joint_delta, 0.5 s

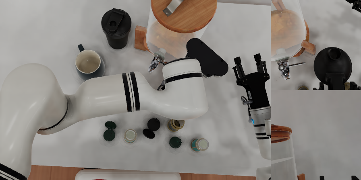R joints 11 116 -20 -7 106 87 -145, 411 -336 157, 97 19 11, 21 -96 -17, 59. L joints -97 -118 127 57 113 80 -215, 302 -128 157, 13 -14 -98, -72 -69 0, 58. Camera 154 3 865, 24 -3 -97, -1 -100 3

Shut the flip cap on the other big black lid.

L562569591789497525291501
